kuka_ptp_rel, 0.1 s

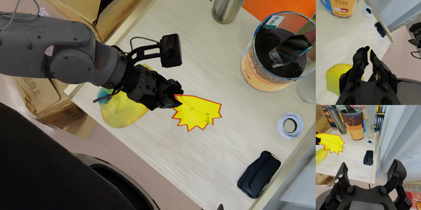R joints -138 -67 85 -113 -76 7 -21, 252 -244 143, 96 14 -26, 15 -99 2, 121. L joints 56 -47 -21 -95 18 -9 -18, 348 23 123, 27 -79 -55, -64 -57 51, 1. Camera 210 -40 1023, 12 10 -99, 63 -78 0

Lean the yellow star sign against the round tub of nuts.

L: PTP_REL {A1 -1.45, A2 -1.71, A3 -0.57, A4 1.61, A5 2.42, A6 -1.92, A7 -2.69}
L: GRIP(0.0)
